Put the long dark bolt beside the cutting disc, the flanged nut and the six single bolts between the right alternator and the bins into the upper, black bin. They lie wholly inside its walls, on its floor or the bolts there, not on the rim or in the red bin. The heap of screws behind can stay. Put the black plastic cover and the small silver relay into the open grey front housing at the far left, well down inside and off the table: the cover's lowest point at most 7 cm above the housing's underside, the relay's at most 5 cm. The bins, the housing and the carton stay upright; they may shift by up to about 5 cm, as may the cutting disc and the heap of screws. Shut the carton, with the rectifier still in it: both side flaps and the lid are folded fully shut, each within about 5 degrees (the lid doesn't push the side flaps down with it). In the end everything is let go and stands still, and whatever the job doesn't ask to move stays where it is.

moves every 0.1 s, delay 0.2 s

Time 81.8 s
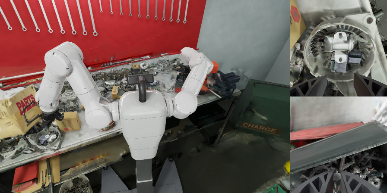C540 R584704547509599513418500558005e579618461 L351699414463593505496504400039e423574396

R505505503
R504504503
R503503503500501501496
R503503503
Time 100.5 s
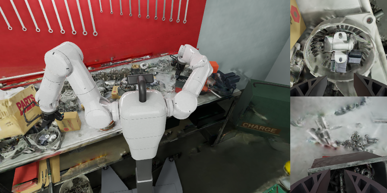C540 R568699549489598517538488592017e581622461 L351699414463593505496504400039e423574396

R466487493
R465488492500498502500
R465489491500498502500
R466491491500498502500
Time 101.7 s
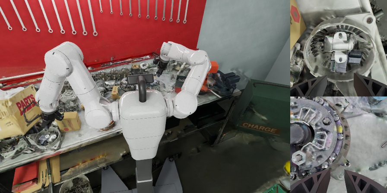C540 R528689538480597517534491593017e577615460 L351699414463593505496504400039e423574396

R465498487500498502500
R465499487500498503500
R466499487500498503500e487492502
R466500486e484489501
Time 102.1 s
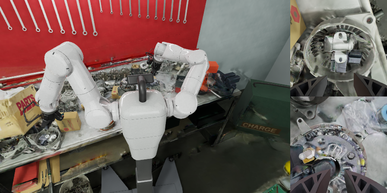C540 R515688534477596518533491594017e575614461 L351699414463593505496504400039e423574396

R468499488501499501500
R467500487
R466500486500498502500
R465501486500497502500e480490501
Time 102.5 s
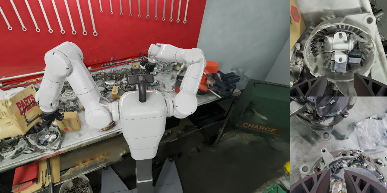C540 R501688529474595518533491594017e570612462 L351699414463593505496504400039e423574396

R466502487500498502500e477487500
R469502488500499501500
R468503488500499502500
R466504488500498502500
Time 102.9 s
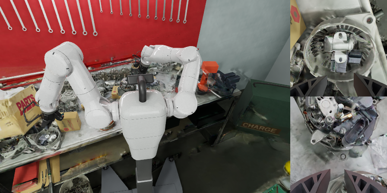C540 R488688524470594518532492594017e564609463 L351699414463593505496504400039e423574396

R466505487500498502500e475491500
R466505488500498502500e473489498
R469505490501498501500
R468507490501499502500
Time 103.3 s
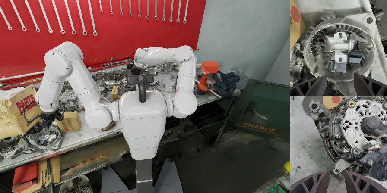C540 R474690519467593517530493595017e556609464 L351699414463593505496504400039e423574396

R466509489501499503500
R466510489500498503500e474499500
R467511489500498503500e472499498
R470511493
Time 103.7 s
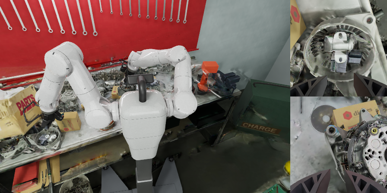C540 R461693515464591518530493595017e548610465 L351699414463593505496504400039e423574396

R469513492500499502500
R467515491500498504500
R468516491500499504500
R469517492499499504500
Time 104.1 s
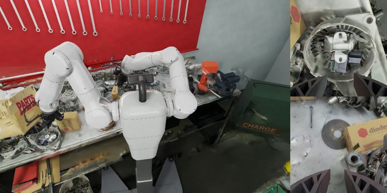C540 R449698512461590518528493596017e538612466 L351699414463593505496504400039e423574396

R470518492499499504500
R471520494499499504500
R471522494499499504500
R473524495499499504500
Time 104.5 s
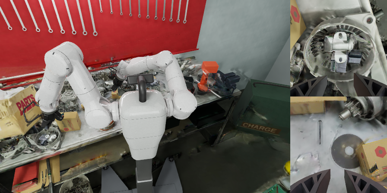C540 R437706509456588517528495596017e531618467 L351699414463593505496504400039e423574396

R475525495500499504500
R477526497500499504500
R478527497499499504500
R481526499499499504500
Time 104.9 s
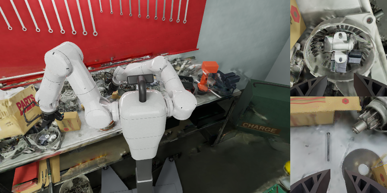C540 R427715508450585516527497596017e524627468 L351699414463593505496504400039e423574396

R484522499500499503500
R487518499500500502500
R492510499
R494508500500499502500
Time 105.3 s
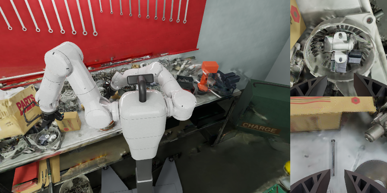C540 R420725507446583516526499596017e518636467 L351699414463593505496504400039e423574396

R493508501
R494510499
R493507499e499514500
R494505499500500501500e501514501
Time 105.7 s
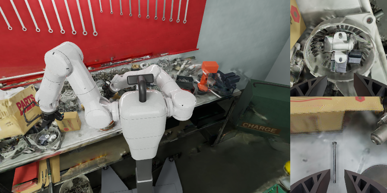C540 R418729507445582516526499597017e516640467 L351699414463593505496504400039e423574396

R494503499498500503500
R496503501
R497504502
R496505499
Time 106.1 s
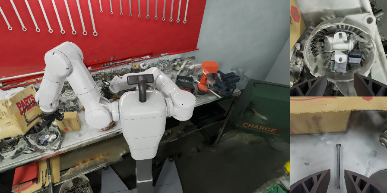C540 R416731507444582515525500597017e516645467 L351699414463593505496504400039e423574396

R497503499
R498500499
R498499500
R498499500
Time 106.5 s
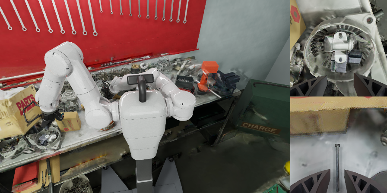C540 R415733507444581515525500597017e515646466 L351699414463593505496504400039e423574396

hold
hold
hold
hold
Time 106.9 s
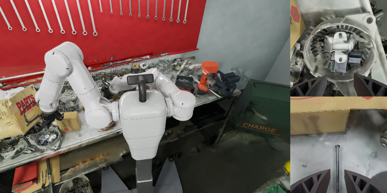C540 R415733507443581515525500597017e514647466 L351699414463593505496504400039e423574396

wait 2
R497504501
R493507502
R493509502
R496509502
R498508502
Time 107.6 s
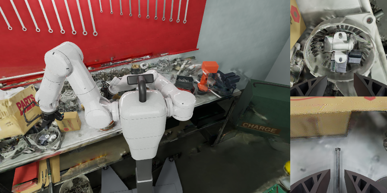C540 R413735508443581514525500597017e512649465 L351699414463593505496504400039e423574396

R498506501
R498504501e501509499
R499504500e502509500
R499504499
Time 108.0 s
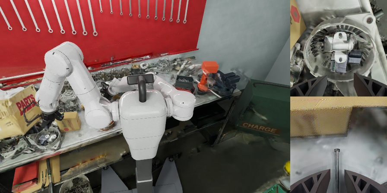C540 R412738508444581515525500597017e510652463 L351699414463593505496504400039e423574396

R501505501
R501503501
R500502500500499500491
R500501500500499500491
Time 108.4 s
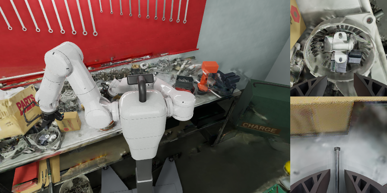C540 R412739508443581515525500597017e510654463 L351699414463593505496504400039e423574396

R500501501500500500488
R501501501500501500493
Re504504502
Re504504501
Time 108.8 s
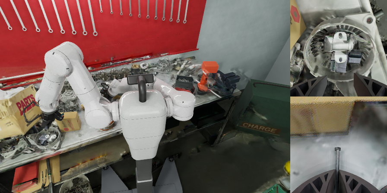C540 R411740508443581514524500597004e510655462 L351699414463593505496504400039e423574396

hold
hold
hold
R505489500
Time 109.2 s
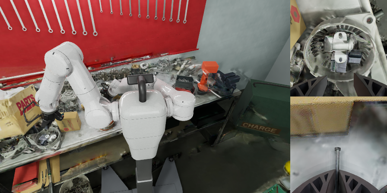C540 R411740508443581514525501597004e511655463 L351699414463593505496504400039e423574396

R509478500501499499497
R514459502501498499497
R519449502
R525446505501499499497
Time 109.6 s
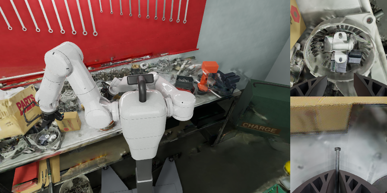C540 R415734508444582514524500597004e515651466 L351699414463593505496504400039e423574396

R530449505
R532454507501499499497
R535460508501498499497
R531469507e533480503
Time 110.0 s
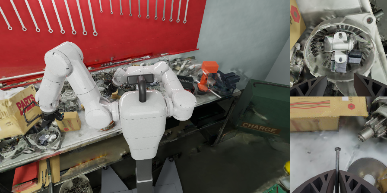C540 R426715509446583513523500597004e528636471 L351699414463593505496504400039e423574396

R528475507502500499497
R527479505
R527478507501499500497
R529481508
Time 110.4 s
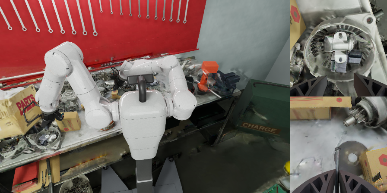C540 R439705511448584512521499598004e541628472 L351699414463593505496504400039e423574396

R530482508502499499497
R531484508
R530485508
R531487509502500499497e522484492
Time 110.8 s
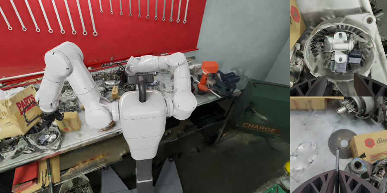C540 R451698513449585512520498598004e551622470 L351699414463593505496504400039e423574396

R531487508e520484491
R531487509
R532489509502500499497
R532489509
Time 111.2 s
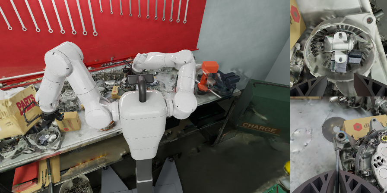C540 R464694515450586513519497598004e560617467 L351699414463593505496504400039e423574396

R531489508
R532491509502499500497
R532492509
R532492509502500499497
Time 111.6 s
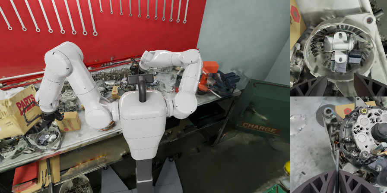C540 R477691518451586513519496598004e569614464 L351699414463593505496504400039e423574396

R532492509
R532492509
R533494509501500499497
R532494509
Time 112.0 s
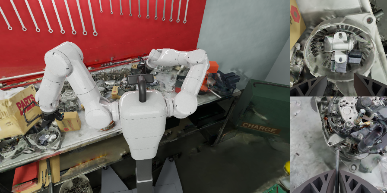C540 R491689521452587514518495598004e577613460 L351699414463593505496504400039e423574396

R532493511502500500497
R533494511
R533495510502500499497
R533495510
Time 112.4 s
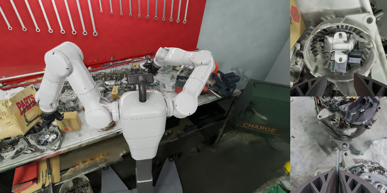C540 R504688523453587513517494598004e583613456 L351699414463593505496504400039e423574396

R533494511
R533495512502500500497
R533496511
R533497511502500499497
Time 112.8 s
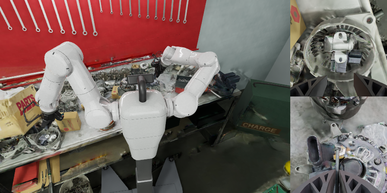C540 R518687526454588514516493598004e588614453 L351699414463593505496504400040e423574396

R534497511
R533497511502500499497
R533497511
R533497511502500499497
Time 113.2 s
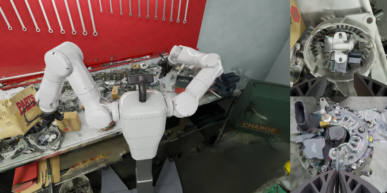C540 R531688530455588514516492598004e592615450 L351699414463593505496504400040e423574396

R534498512
R533499512502500498497
R534501512
R533503511502500499497e505509500
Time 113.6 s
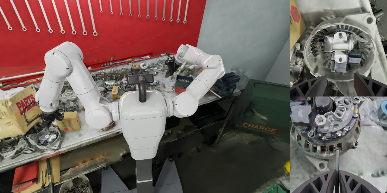C540 R545687533456589515515491598004e594616449 L351699414463593505496504400040e423574396

R534504512502500498497
R532504512
R531504513
R531507512
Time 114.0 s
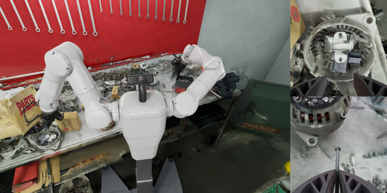C540 R558689537458589516514489598004e595619450 L351699414463593505496504400040e423574396

R531509513502501499497
R530512514502501498497
R528514513
R515508509
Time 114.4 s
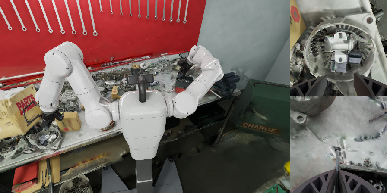C540 R569692541458589517514488598004e594622452 L351699414463593505496504400040e423574396

R511509509
R510512510501499499497
R512515509
R505506506
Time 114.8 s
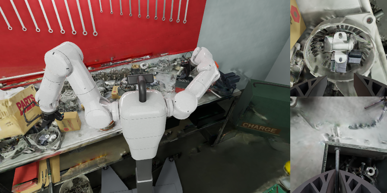C540 R578698545460590517514487598004e591627456 L351699414463593505496504400040e423574396

R503505506
R502507506
R502509505
R501506504
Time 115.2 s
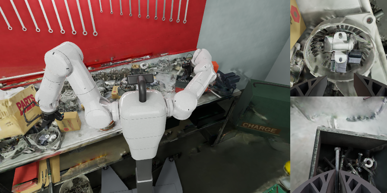C540 R581702547460590517514487598004e588631460 L351699414463593505496504400040e423574396

R501504504501500499497
R501504504
R501504504
R501504504
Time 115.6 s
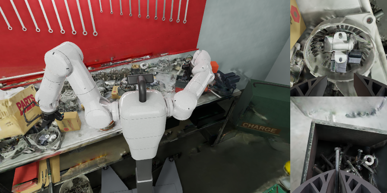C540 R582705548461590517514487598004e586634461 L351699414463593505496504400040e423574396

R501503504
R500502503
hold
R499498501
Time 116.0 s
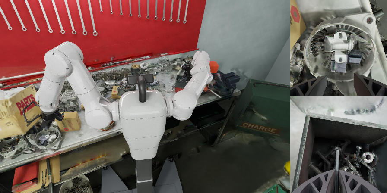C540 R582707549461591517514487598004e585636463 L351699414463593505496504400040e423574396

R499498501
R499498502
hold
hold
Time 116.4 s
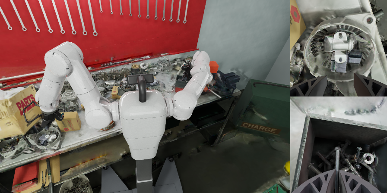C540 R582707549461590517513487598004e585636463 L351699414463593505496504400040e423574396

hold
hold
R500500500500500500514
R500500500500500500514
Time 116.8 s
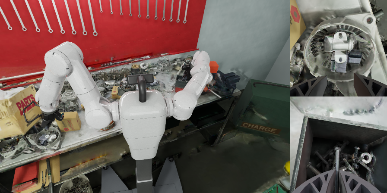C540 R582707549461590518514486598004e585636463 L351699414463593505496504400040e423574396

R504490498500500500511
R508481496
R514465496501500500523
R518457495501500500523
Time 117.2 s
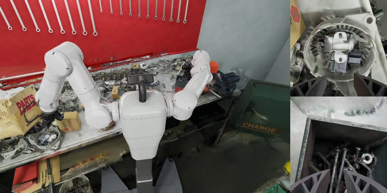C540 R583705549461590517513487598017e585635463 L351699414463593505496504400040e423574396

R519450499501501500512
R517450501
R508470504
R505490501
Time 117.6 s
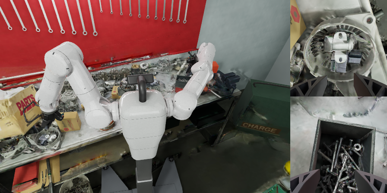C540 R589687546461590517513487598039e584631462 L351699414463593505496504400040e423574396

R502500500
hold
hold
hold
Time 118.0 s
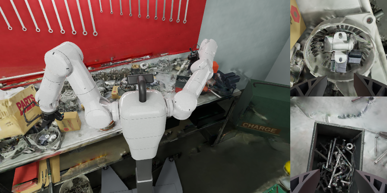C540 R590683547462590519514485598039e584629462 L351699414463593505496504400040e423574396

hold
hold
hold
hold
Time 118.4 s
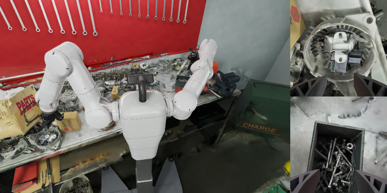C540 R590683547462590519514485598039e584629462 L351699414463593505496504400040e423574396

hold
hold
hold
hold
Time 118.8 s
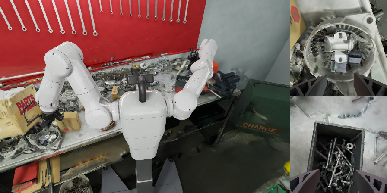C540 R590683547462590519514485598039e584629462 L351699414463593505496504400040e423574396

hold
hold
hold
hold
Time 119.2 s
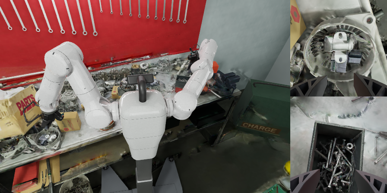C540 R590683547462590519514485598039e584629462 L351699414463593505496504400040e423574396

done
